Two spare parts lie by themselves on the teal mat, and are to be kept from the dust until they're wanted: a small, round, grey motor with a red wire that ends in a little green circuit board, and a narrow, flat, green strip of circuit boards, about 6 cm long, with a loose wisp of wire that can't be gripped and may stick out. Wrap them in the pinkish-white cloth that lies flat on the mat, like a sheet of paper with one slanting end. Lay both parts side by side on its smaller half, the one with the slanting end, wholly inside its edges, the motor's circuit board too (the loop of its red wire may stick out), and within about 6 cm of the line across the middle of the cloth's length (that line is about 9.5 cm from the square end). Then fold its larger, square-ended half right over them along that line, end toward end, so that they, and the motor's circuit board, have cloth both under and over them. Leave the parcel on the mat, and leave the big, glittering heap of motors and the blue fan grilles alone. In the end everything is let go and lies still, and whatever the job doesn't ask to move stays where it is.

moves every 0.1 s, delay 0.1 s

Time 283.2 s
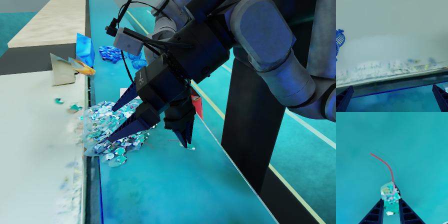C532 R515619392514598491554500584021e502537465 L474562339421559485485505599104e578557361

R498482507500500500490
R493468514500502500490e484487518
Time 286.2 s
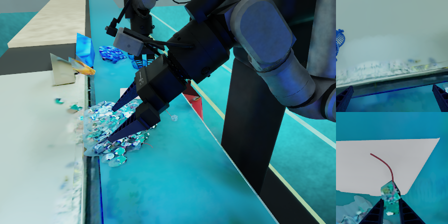C532 R475601485502598483599500516021e519507539 L474562339421559485485505599104e578557361

R504527504500498499490
R505535506500497499490
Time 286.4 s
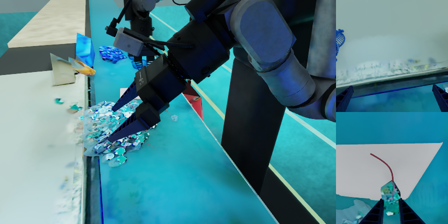C532 R475605486502598483599501517021e519509539 L474562339421559485485505599104e578557361

R504531505
R503525503500499500490
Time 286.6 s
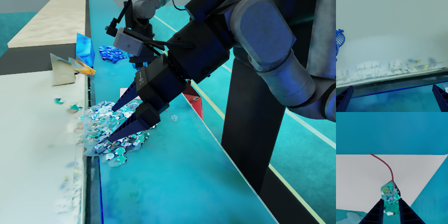C532 R475610487503598483598500519021e519512538 L474562339421559485485505599104e578557361

R501515500
R502509499
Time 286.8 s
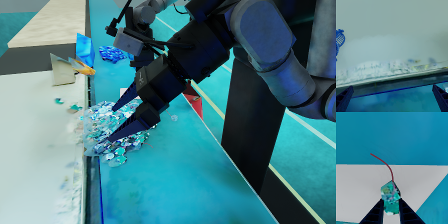C532 R476616488503598483598500520021e520515536 L474562339421559485485505599104e578557361

R501504499500500500514
R502503499500500499511
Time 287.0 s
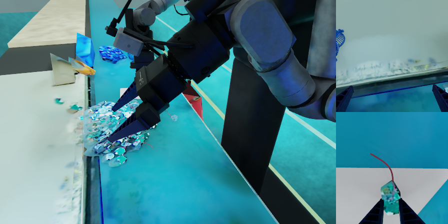C532 R476617488503598483598500520022e520516536 L474562339421559485485505599104e578557361

R501502499500500499508
R501501499
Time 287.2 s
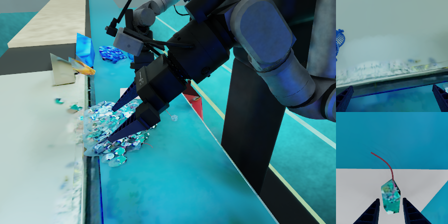C532 R476617488503599483598500519031e520516536 L474562339421559485485505599104e578557361

R502494499
R502486499
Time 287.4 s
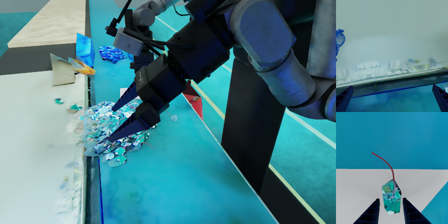C532 R476617488503599483598500519031e520516536 L474562339421559485485505599104e578557361

R504475494501494501500
R507467487501490501500
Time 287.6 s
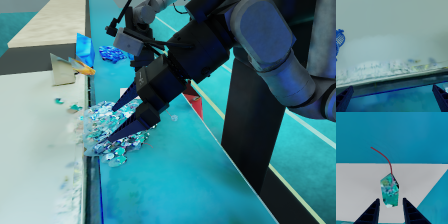C532 R476613487504599483598500521031e519514537 L474562339421559485485505599104e578557361

R514471469502478502507
R520478457503468503507
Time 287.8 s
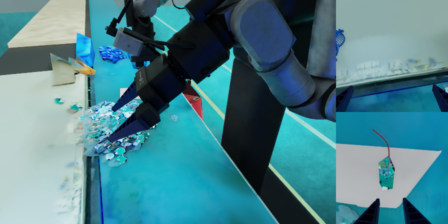C532 R478607484505599485595500531032e518511537 L474562339421559485485505599104e578557361

R527484446503461503510
R527486444503459503507e475526470
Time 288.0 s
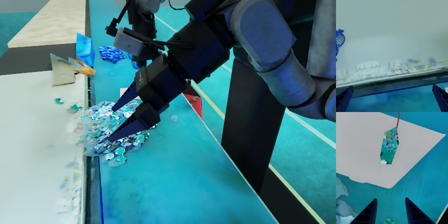C532 R483603475506599490585501553038e514512534 L474562339421559485485505599104e578557361

R527490443502460503510e474531462
R526494445502462503507
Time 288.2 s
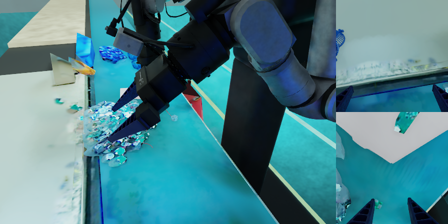C532 R489601464506600494566501575044e509518528 L474562339421559485485505599104e578557361

R526500448502463503508
R525504449502465503505
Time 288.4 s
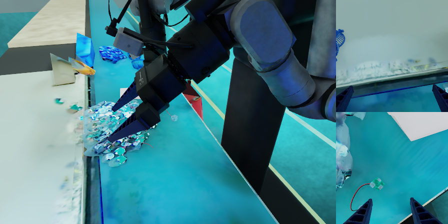C532 R494600453505600497543501590050e504523519 L474562339421559485485505599104e578557361

R525511452501467503508
R524515453501469503505
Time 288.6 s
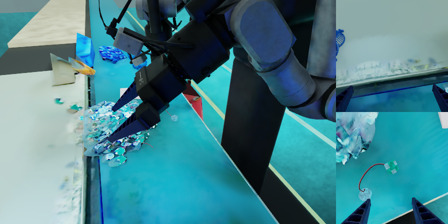C532 R499601443503600499520501598054e500528508 L474562339421559485485505599104e578557361

R518513467501477502505
R512510477501485501500e489499472
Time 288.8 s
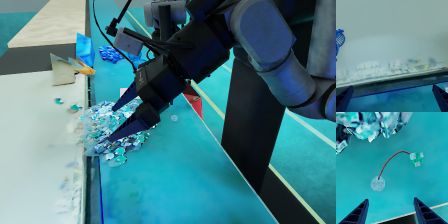C532 R504604434501600499499501600058e497531499 L474562339421559485485505599104e578557361

R505506491501493501500e492495487
R502502497
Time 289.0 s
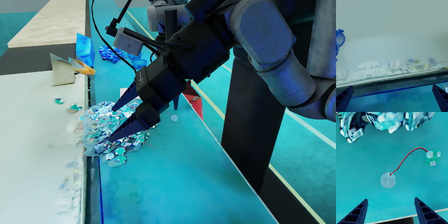C532 R506606431501600500491500600059e496531494 L474562339421559485485505599104e578557361

hold
hold
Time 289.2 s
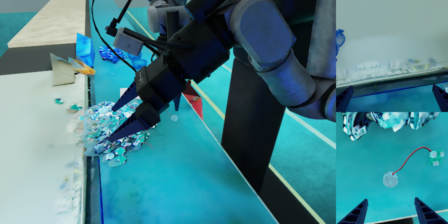C532 R506606430500600500490500599060e495531493 L474562339421559485485505599104e578557361

hold
R500502500500506500500
R500505500500512500500
R501510500500522500489
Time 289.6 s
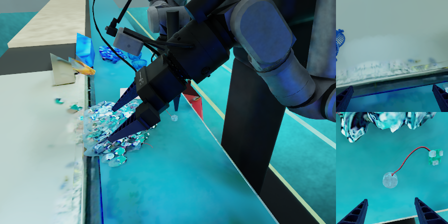C532 R506606430500600500493500600060e496531493 L474562339421559485485505599104e578557361

R501513499500530500489
R502514499500530499486e510509505
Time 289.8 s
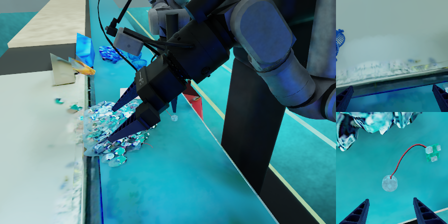C532 R505609430499600501514500599053e498533494 L474562339421559485485505599104e578557361

R502514499499528499491e510508505
R501515500500520500492
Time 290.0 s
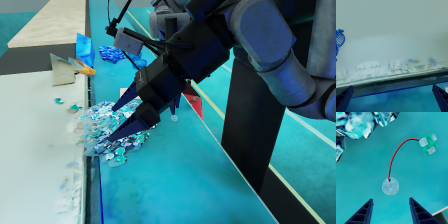C532 R506611430500600500530500595047e499535495 L474562339421559485485505599104e578557361

R501516501500513500500
R501512499500506500500
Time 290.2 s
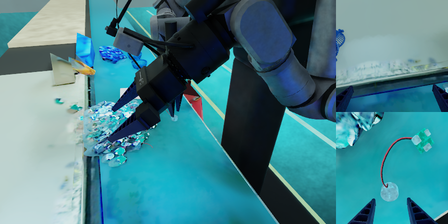C532 R506615430500600500547500588040e502537496 L474562339421559485485505599104e578557361

R502508500
R501504499500500499473
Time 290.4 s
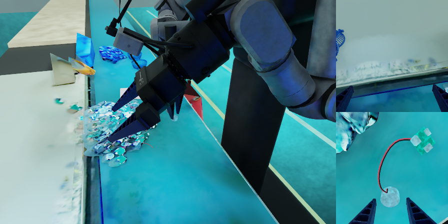C532 R506617430500600500550500587039e503538496 L474562339421559485485505599104e578557361

R501502500500500499473
R501501500500500500484
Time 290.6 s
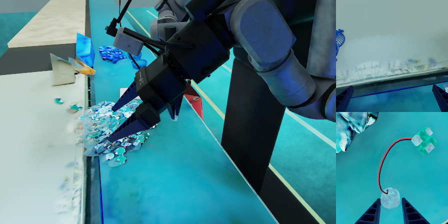C532 R506617430500600500549500587025e503538496 L474562339421559485485505599104e578557361

R501501499500500500491
R500492501500500500491
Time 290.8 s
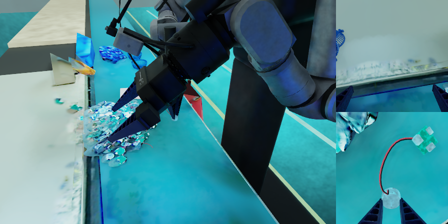C532 R506617430500600500549500587022e503538496 L474562339421559485485505599104e578557361

R500483503500500500491
R497469510499497500490
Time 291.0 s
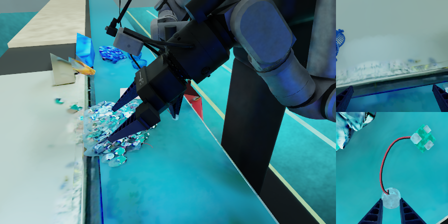C532 R506617430500600501549499587022e503538496 L474562339421559485485505599104e578557361

R495461515499493500490
R488466528499479501490e483467526
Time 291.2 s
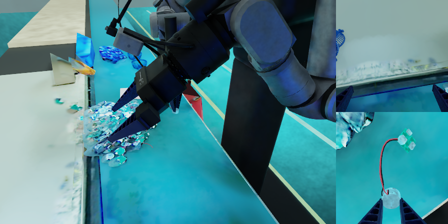C532 R506609433501600501547499588022e501534499 L474562339421559485485505599104e578557361

R484476537499467501490e485461533
R481485549500459501490
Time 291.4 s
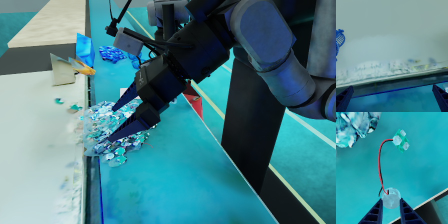C532 R505604437501600499535500594022e498530503 L474562339421559485485505599104e578557361

R482489551500453501490
R481493553501452501490
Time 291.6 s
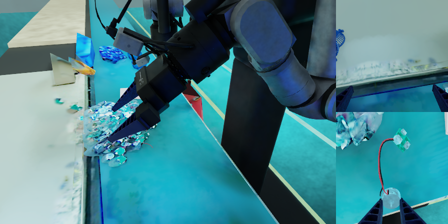C532 R499600450500600499496501600022e496519513 L474562339421559485485505599104e578557361

R482495551500452500490
R482499549500453500490
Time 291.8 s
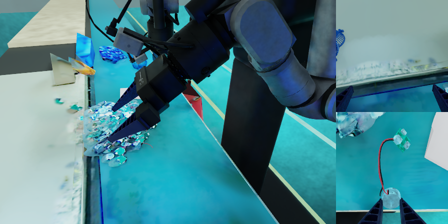C532 R495599460500600500461500592022e497511520 L474562339421559485485505599104e578557361

R482502548501453500490
R485507545501453500490e516480522
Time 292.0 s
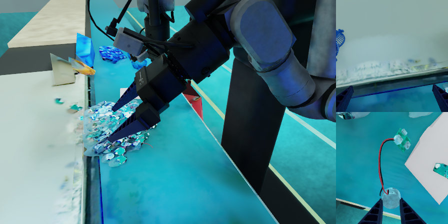C532 R491599470500600499430501572022e500504526 L474562339421559485485505599104e578557361

R484510543501453500490e517484519
R484512542500453500490
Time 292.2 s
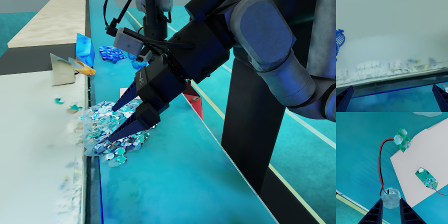C532 R488600478500600500409500542022e503500530 L474562339421559485485505599104e578557361

R483513542500453500490
R489511534501465500490
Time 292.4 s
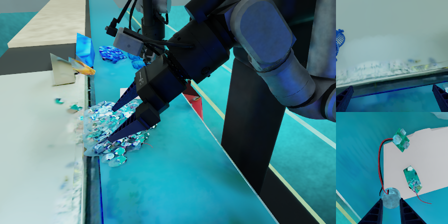C532 R484602486500600499400500508022e506497533 L474562339421559485485505599104e578557361

R493508525501477500490
R497504512501489500490
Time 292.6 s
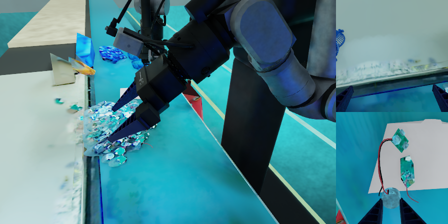C532 R482604492500600499401500484022e507494535 L474562339421559485485505599104e578557361

R499501506
hold
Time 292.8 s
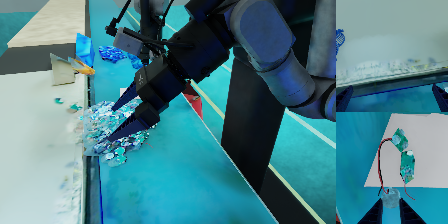C532 R481605494500600500402500479022e508493535 L474562339421559485485505599104e578557361

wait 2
R500504500
R500509500
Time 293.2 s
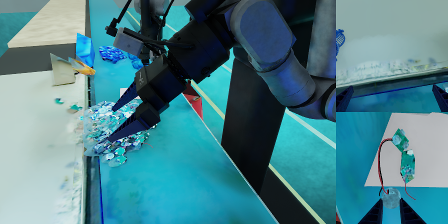C532 R481605495500600500402500479022e508493535 L474562339421559485485505599104e578557361

R501516500
R502521500
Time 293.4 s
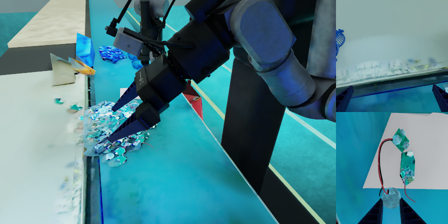C532 R481606494500600500402500478022e507495535 L474562339421559485485505599104e578557361

R502520500
R501517501500499500490
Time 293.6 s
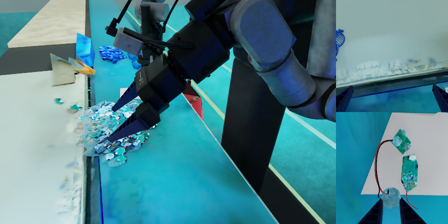C532 R481611494500600500402500478022e507498534 L474562339421559485485505599104e578557361

R500510501500492500490
R501505501500486499490
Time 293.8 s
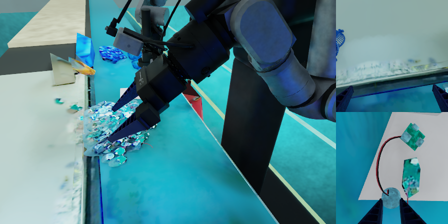C532 R481614494500600500403500476022e507500534 L474562339421559485485505599104e578557361

R500502500500485500490
R499501500500485500490
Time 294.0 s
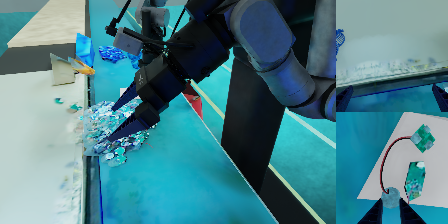C532 R481615495500600500405500468022e507500533 L474562339421559485485505599104e578557361

R500502500500490500490
R500502500500496500490
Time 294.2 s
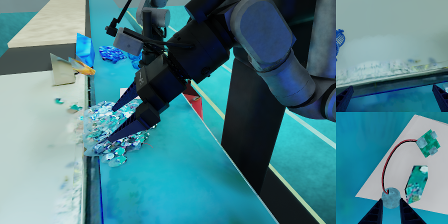C532 R481615494500600500410500457022e507500533 L474562339421559485485505599104e578557361

hold
hold
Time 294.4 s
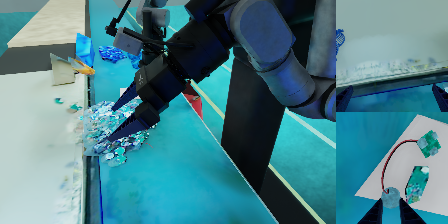C532 R481616494500600500411500454022e507500533 L474562339421559485485505599104e578557361

hold
hold
R500500500500500500514
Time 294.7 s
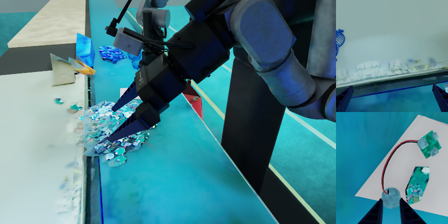C532 R481616494500600500411500454022e507500533 L474562339421559485485505599104e578557361

R500500500500500500510
R500500500500500500506
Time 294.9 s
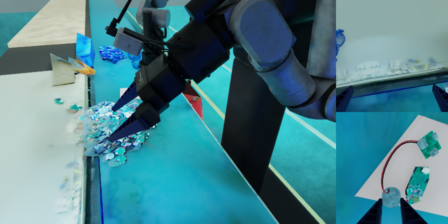C532 R481616494500600500411500454028e507500533 L474562339421559485485505599104e578557361

hold
R500492500
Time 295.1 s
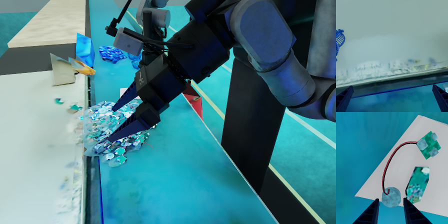C532 R481616494500600500411500454032e507500533 L474562339421559485485505599104e578557361

R500485500
R492474498500501500500
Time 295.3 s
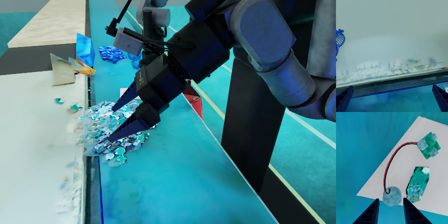C532 R482614494501600500411501454032e507499534 L474562339421559485485505599104e578557361

R486467495499503501500
R468476489499507502500
